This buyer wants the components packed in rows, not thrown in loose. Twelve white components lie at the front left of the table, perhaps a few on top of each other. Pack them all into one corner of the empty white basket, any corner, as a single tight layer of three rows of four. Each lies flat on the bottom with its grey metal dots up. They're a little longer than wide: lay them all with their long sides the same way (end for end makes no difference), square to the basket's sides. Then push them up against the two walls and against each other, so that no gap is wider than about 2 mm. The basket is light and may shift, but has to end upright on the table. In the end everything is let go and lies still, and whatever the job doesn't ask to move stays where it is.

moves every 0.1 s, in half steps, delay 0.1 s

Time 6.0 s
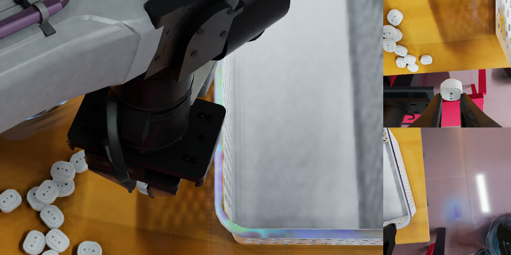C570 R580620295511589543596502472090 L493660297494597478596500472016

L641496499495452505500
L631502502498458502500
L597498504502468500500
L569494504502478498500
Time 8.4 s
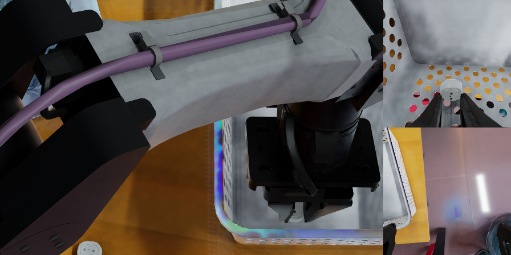C570 R580620295511589543596502472090 L522678295497595468600503499016

L507540505503502492500
L504536503501502494500
L500536500
L498534496
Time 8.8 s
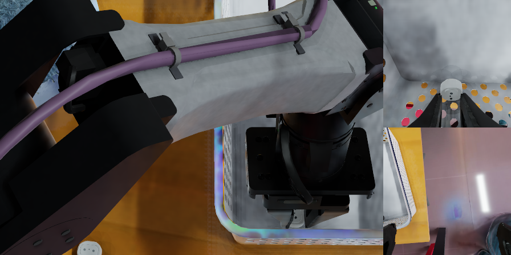C570 R580620295511589543596502472090 L523684296499595468600501499016

L493528495
L493522495
L491516495
L491510495
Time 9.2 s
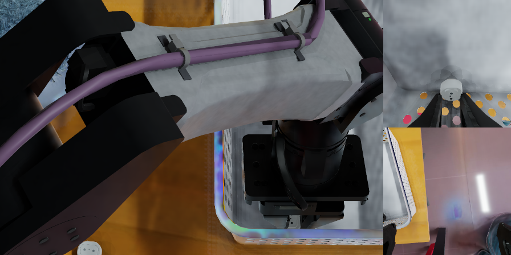C570 R580620295511589543596502472090 L522687295499595468600501499016

L491508495
L494504497
L496502499
hold
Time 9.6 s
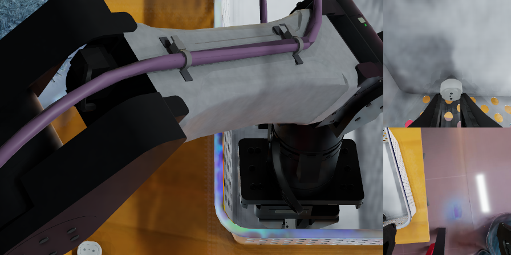C570 R580620295511589543596502472090 L522688295499595468600501499016

hold
hold
L498500498502502498514
L498500498500502498509
L498498500500502498506
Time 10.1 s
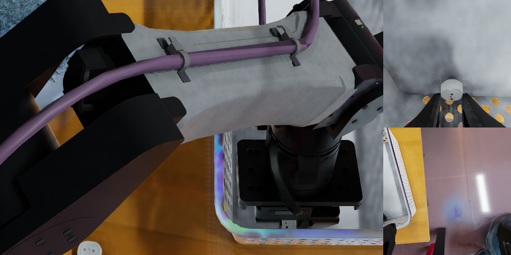C570 R580620295511589543596502472090 L521688294499595468600501499023

L502496502
L502494502
L502494502
L502494502
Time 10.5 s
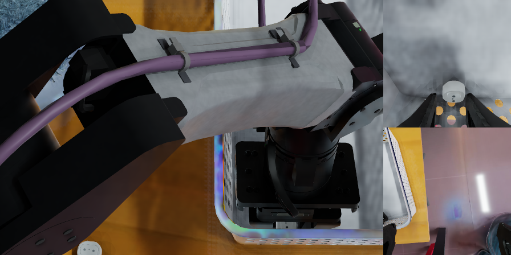C570 R580620295511589543596502472090 L521689294499595467600500498026

L498476502500500500500
L497458504500500502500
L490414503497504506500
L489378505495506509500
L485350510497512506500
L475342511497514506500
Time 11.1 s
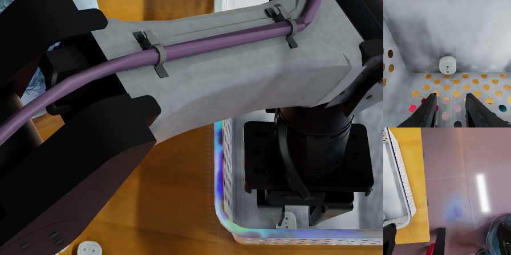C570 R580620295511589543596502472090 L523677296500595468600499496026

L435376510497524506523
L401416512499534508523
L352466508499542510514
L330498511499548510500
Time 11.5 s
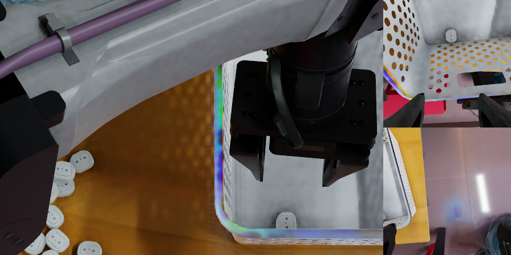C570 R580620295511589543596502472090 L517658299501595468599495486048

L320524512501552510500
L329534521503554508500
L346560525506556503500
L361582531508558501500
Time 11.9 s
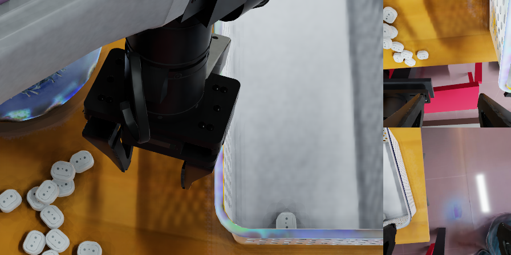C570 R580620295511589543596502472090 L489660300491594467595498468048

L385598530508552501500
L407604532508548501500
L439582528506536501500
L460560521504526501500
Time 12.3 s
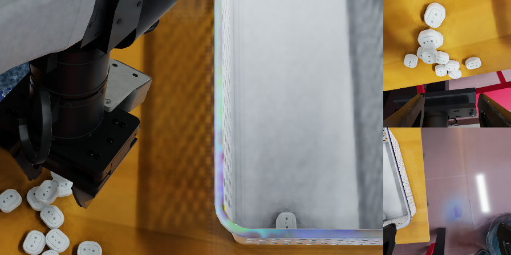C570 R580620295511589543596502472090 L469675301483593468586498450048

L482534520504516501500
L490522513502510504500
L491514507501506506500
L490512503499504506500
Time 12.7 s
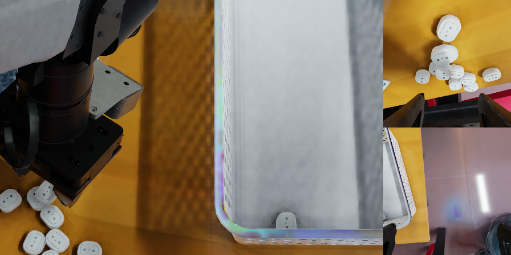C570 R580620295511589543596502472090 L467679303483595472582498443048

L490510499497502506500
L490510499497502506500
L492508499497502506500
L494506499
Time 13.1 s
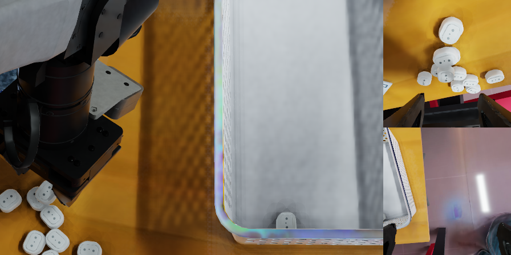C570 R580620295511589543596502472090 L466680303482594472582499442048

L496502500
hold
hold
hold
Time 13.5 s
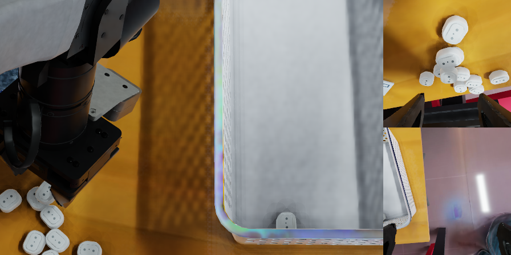C570 R580620295511589543596502472090 L466680303480594472581500442048

hold
L500506504507500495500
L501512510513502490500
L501514510517504488500
L504508514520504485500
L508508515519504488500
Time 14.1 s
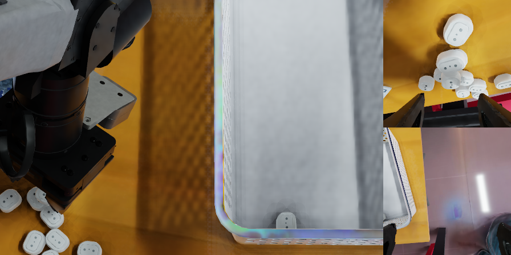C570 R580620295511589543596502472090 L465683302481595474581500441048

L508512515515502490500
L508516513509500493500
L507518511507500495500
L505518509505500495500
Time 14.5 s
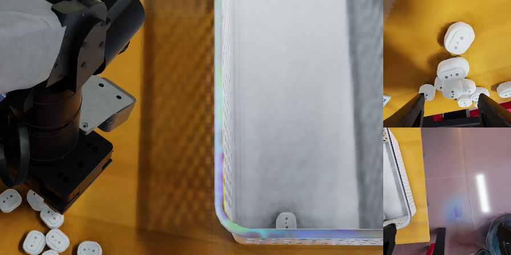C570 R580620295511589543596502472090 L465685303484596479580500440048

L505520505
L504514503
L504508503
L505502505
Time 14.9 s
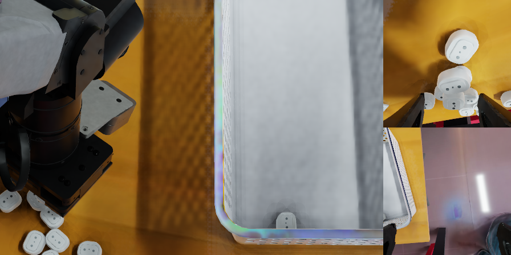C570 R580620295511589543596502472090 L465687303485597479580500440048

L504500503
L504498501
L504498501
L502498502502500500462
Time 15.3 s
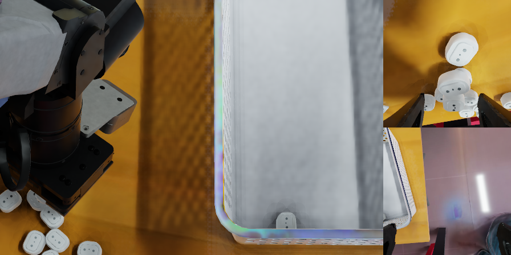C570 R580620295511589543596502472090 L465688304485597480580500440048

L502498502502500500462
L502498502502500500478
L502498502502500500495
L502498502502500500495
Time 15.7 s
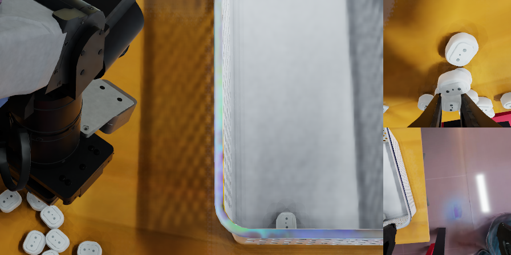C570 R580620295511589543596502472090 L465688304485597480580500440016

L502498502502500500495
L502498502502500500505
hold
L500480498500498500500
L500462496498498500500
L510422487494486503500
L524390481493476505500
L552366477493462505500
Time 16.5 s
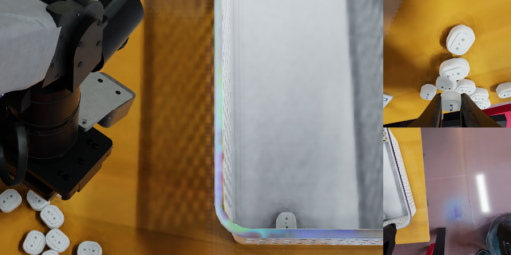C570 R580620295511589543596502472090 L466682304485597481582501442016

L569358471493454505500
L599378466490446503500
L620400463490442503500
L638446461487442506500
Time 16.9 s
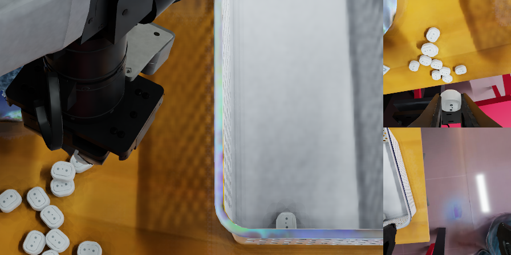C570 R580620295511589543596502472090 L480661305491598484590501456016

L648480461485442506500
L651502465487444506500
L653506469489446505500
L644506474492450503500
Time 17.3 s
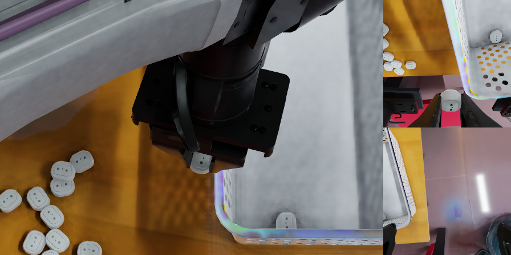C570 R580620295511589543596502472090 L508657301495598479598500479016

L634506475492456503500
L594506480493466505500
L567506486493476505500
L529506488493484505500
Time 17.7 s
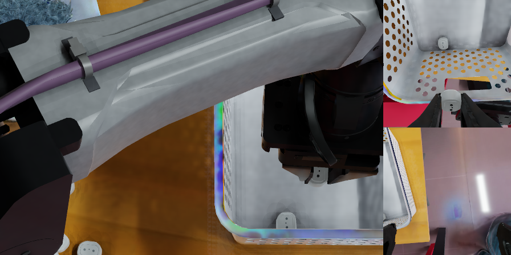C570 R580620295511589543596502472090 L526658299500598479600499492016

L509504489493490505500
L501504490493494505500
L499504492495496505500
L499504492495496505500
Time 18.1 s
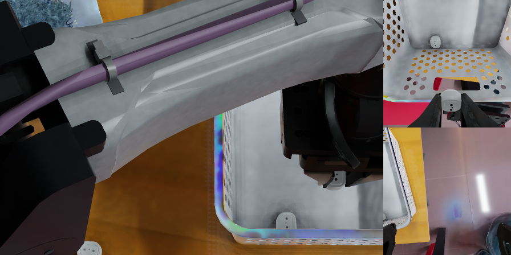C570 R580620295511589543596502472090 L528658298500598479600499497016

L501504494495496505500
L501504494494498503500
L501504496
hold
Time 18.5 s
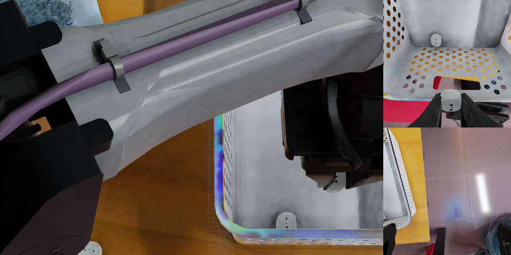C570 R580620295511589543596502472090 L528658298499597477600501498016

hold
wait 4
L504514503
L509530507502500498500
L516574514503500494500
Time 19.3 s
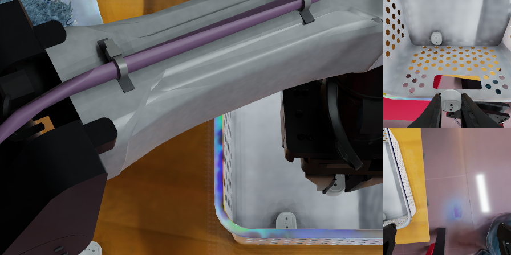C570 R580620295511589543596502472090 L528659297499597476600501498016

L523614519505502491500
L516632514503502492500
L518628514505502491500
L514594512505502491500
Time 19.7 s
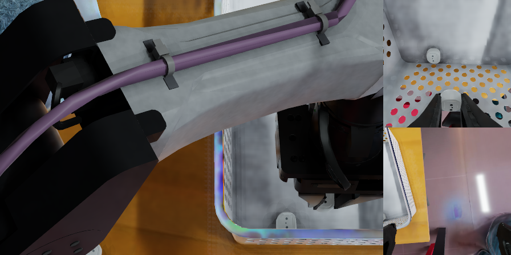C570 R580620295511589543596502472090 L528675297497597475600503498016

L511564511505502489500
L511544509505502491500
L507536505503502494500
L504532503
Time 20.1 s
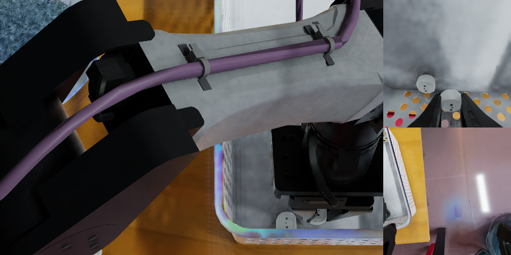C570 R580620295511589543596502472090 L528685298498597476600501498016

L500532498
L496526497
L495522495
L490516497
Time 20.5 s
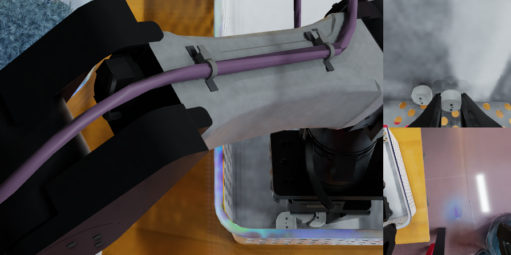C570 R580620295511589543596502472090 L529688298499597476600500498016

L486512498
L478508499
L476502501
L472498501
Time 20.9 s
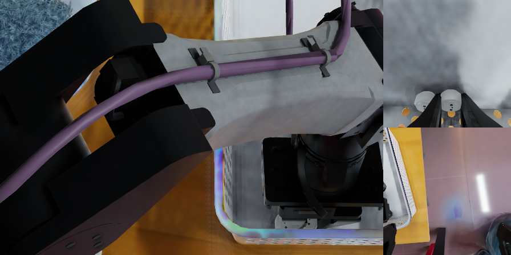C570 R580620295511589543596502472090 L527690297499597475600501498016

L464498502
L464498502
L468496504
L477496507
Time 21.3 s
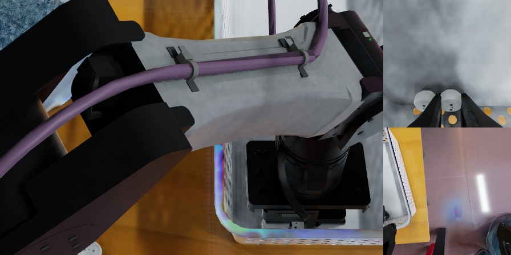C570 R580620295511589543596502472090 L523690296500597474600500499016

L483496508
L487496508
L487496508
L487496508
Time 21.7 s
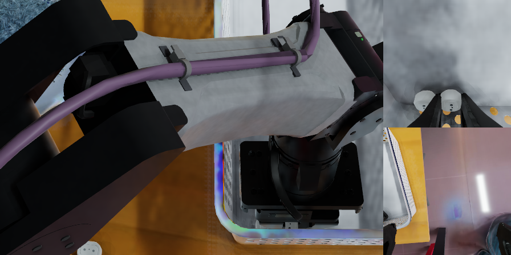C570 R580620295511589543596502472090 L522690296500596474600500498016

L489496507
L491496507504500500514
L497496506504500500509
L501496506504500500505
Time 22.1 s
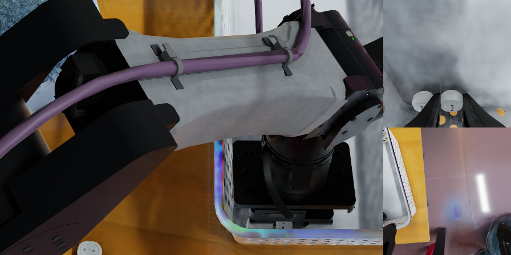C570 R580620295511589543596502472090 L520690296499597474600500498023

L504494503
L506494501
L506496501
L506496499
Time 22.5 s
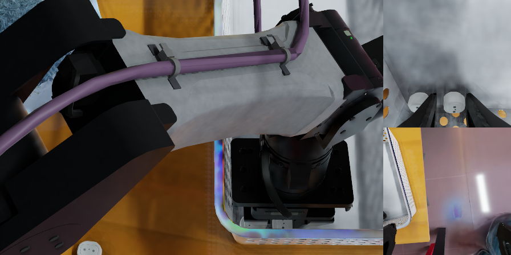C570 R580620295511589543596502472090 L520690297499597476600501498026

L502480500
L498460500498502500500
L492414501497508504500
L486376502493512509500
L483346508495520507500
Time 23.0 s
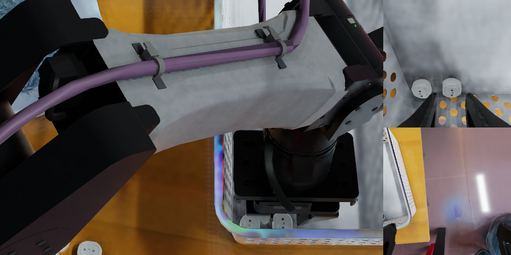C570 R580620295511589543596502472090 L521683297500597476600499496026

L471336508495526509500
L433370512495546509511
L401406518495566511511
L352454524496584513507
